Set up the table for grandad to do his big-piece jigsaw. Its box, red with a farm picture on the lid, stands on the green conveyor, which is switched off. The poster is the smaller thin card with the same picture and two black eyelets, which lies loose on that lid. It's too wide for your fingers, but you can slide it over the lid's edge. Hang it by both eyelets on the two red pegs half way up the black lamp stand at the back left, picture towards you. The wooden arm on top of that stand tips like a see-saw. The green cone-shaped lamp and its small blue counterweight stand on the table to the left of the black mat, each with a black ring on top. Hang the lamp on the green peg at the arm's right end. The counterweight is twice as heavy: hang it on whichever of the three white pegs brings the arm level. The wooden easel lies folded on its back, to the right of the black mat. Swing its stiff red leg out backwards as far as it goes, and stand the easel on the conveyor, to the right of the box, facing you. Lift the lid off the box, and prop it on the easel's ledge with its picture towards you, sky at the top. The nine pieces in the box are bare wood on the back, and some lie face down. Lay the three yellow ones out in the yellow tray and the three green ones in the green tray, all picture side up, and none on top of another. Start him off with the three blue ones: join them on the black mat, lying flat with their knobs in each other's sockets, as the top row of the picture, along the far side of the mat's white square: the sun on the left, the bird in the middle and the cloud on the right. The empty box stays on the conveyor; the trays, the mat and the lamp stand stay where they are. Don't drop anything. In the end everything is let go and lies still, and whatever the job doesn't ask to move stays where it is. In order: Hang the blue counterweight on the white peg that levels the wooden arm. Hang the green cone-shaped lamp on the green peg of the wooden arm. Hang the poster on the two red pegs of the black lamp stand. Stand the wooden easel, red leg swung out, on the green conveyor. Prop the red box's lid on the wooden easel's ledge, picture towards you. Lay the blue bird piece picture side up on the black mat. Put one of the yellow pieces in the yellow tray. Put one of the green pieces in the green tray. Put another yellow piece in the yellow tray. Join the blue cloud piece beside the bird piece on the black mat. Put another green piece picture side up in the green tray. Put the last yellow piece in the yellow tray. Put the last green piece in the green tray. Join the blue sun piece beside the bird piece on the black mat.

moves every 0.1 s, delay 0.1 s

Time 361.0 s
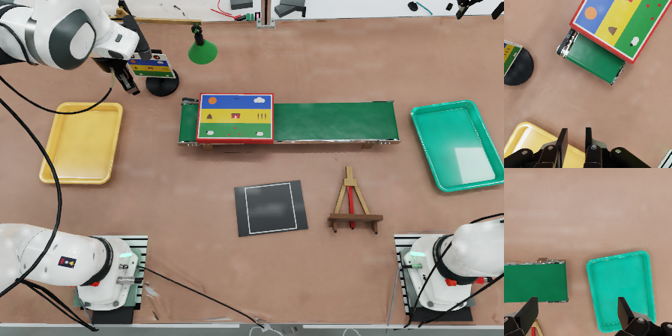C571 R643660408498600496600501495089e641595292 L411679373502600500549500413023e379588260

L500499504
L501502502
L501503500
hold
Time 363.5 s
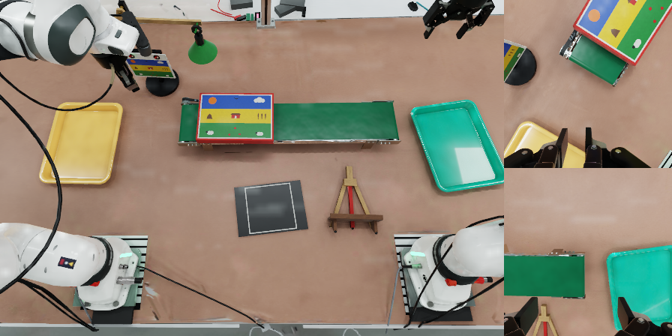C571 R624676403494599489600505498089e638595292 L411679375501600500550500413023e379588261

R424583437490501504500e486497490
R417596414488502504500e484496487
R440574429491502502500e488496488
R447575416490502500500e488496486
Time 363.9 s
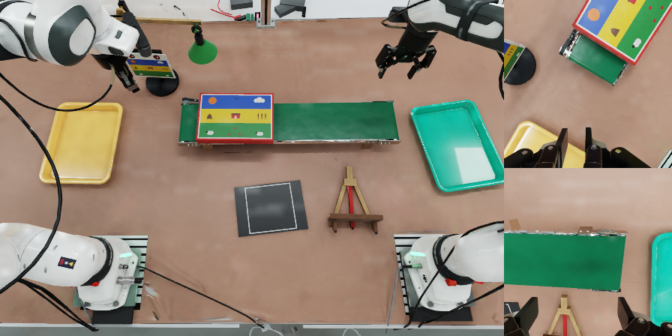C571 R599701385491597477600509499089e633595292 L411679374501600500550499413023e379588261

R456572405490503499500e489495484
R461576391489505498500e489495482
R476555415493504498500e493495484
R485549416494504497500e495495483
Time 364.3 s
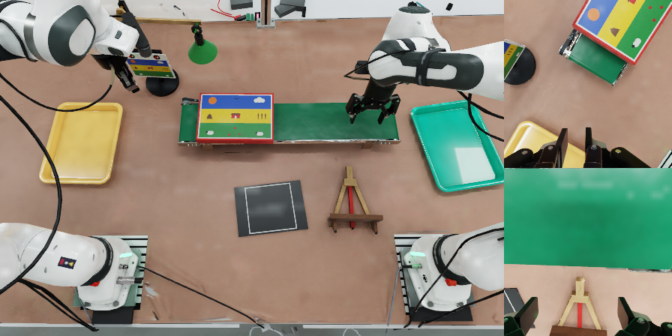C571 R584724359493593465600507497089e628595290 L411679374501600500550499413023e379588260

R494540423495504496500e497494483
R499534427495505496500e499494483
R502524442497504497500e501494484
R503512464499504499500e503494485
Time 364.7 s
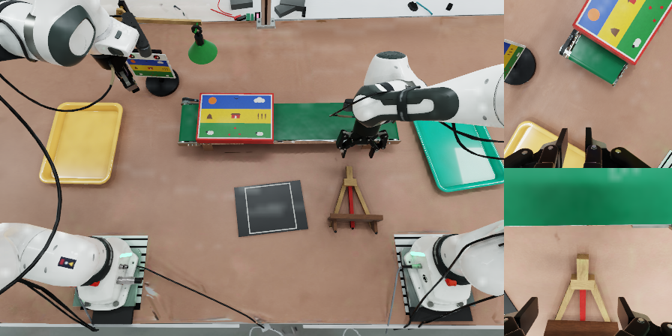C571 R581738337497591458600501496089e625595289 L411679374501600500550500413023e379588260

R503502482501503500500
R503496492502503501500
R502494495502503501500
R501495494502503501500
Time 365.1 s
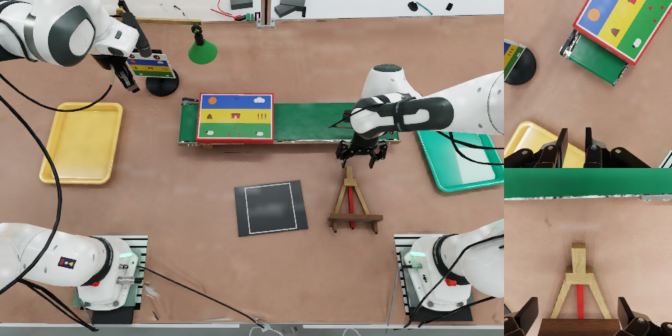C571 R581741332498590457600500495089e624595287 L411679374501600500550500413023e379588260

R501495493502502501500
R501496493
R501497494
R501499497
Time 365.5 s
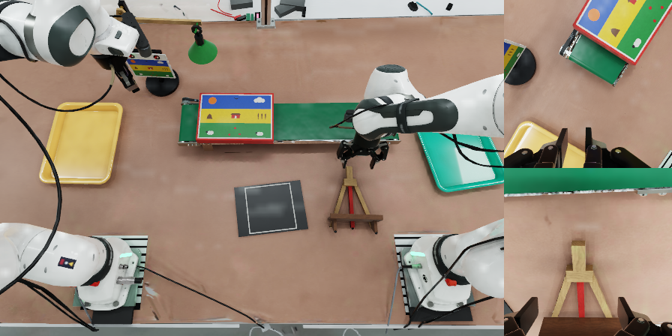C571 R581740330496591458600501493089e625594286 L411679374501600500550500413023e379588260

hold
hold
R500502502
R499502502
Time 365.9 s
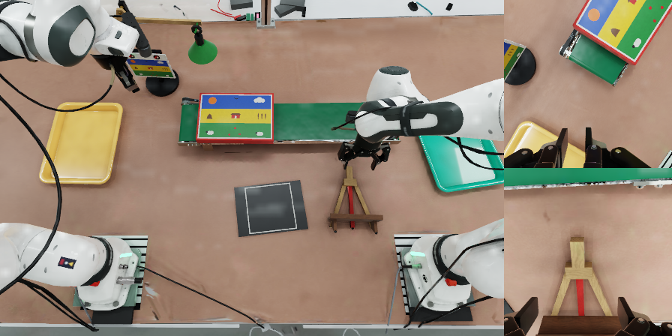C571 R582739330496591459600501493089e626593284 L411679374501600500550500413023e379588260

R499502501
R499502501
R499502501
R499502501
R499502501
R499502501
R499502501
R499502501
R499502501
R499501502
R498500502
R498500502
R499499502
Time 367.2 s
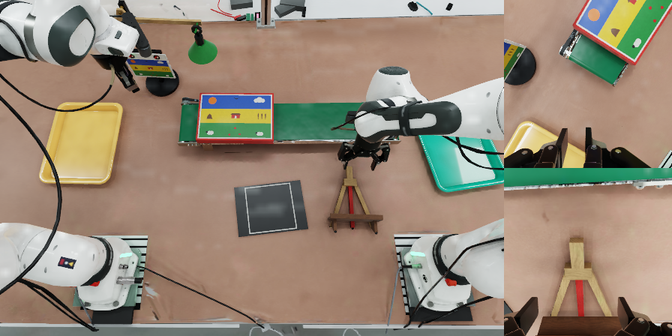C571 R582740330496591458600501493089e626593285 L411679374501600500550500413023e379588260

R499499501
hold
hold
hold
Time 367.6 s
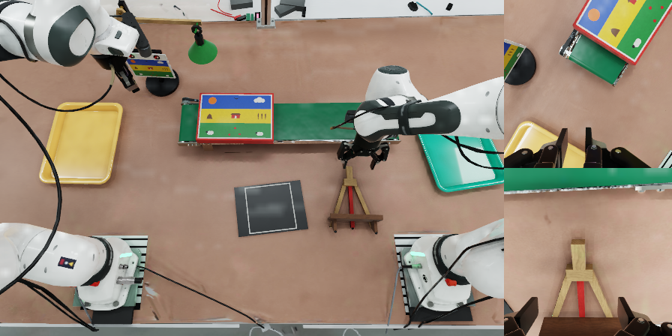C571 R581740330496591459600501493089e626594285 L411679374501600500550500413023e379588260

R499514501500499500460
R497525503500499500460
R496532505500498500462
R497529505499498500478
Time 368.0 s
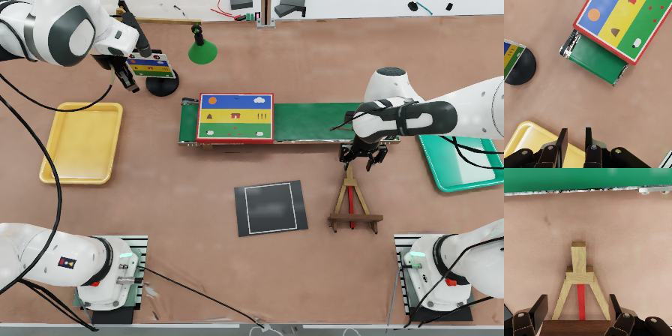C571 R581743331497591459600501493056e624595288 L411679374501600500550500413023e379588260

R497527505499499500493
R498522504
R498519504
R499515502
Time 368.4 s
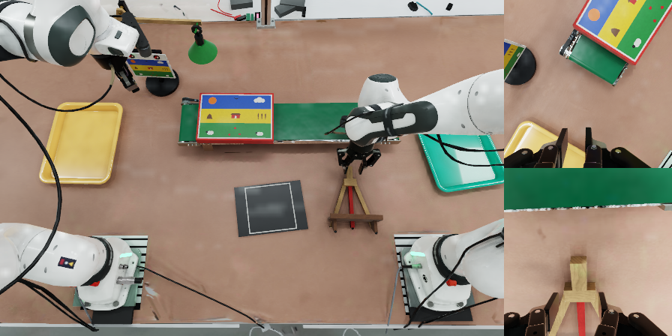C571 R580750331498591458600500493049e620598293 L411679374501600500550500413023e379588260

R499512502
R499510502
R499507502
R499508502
